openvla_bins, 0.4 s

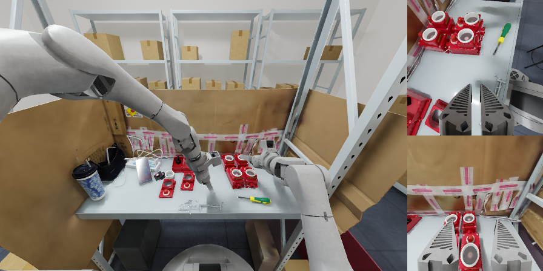R 274 115 769, 0 2 100, 100 0 0, 119. L 33 258 701, 28 74 61, 30 54 -79, 25. Base. Camera 618, 0 -88 -48

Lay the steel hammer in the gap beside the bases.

128 128 128 128 128 128 252 133 155 102 107 154 197 55 128 128 128
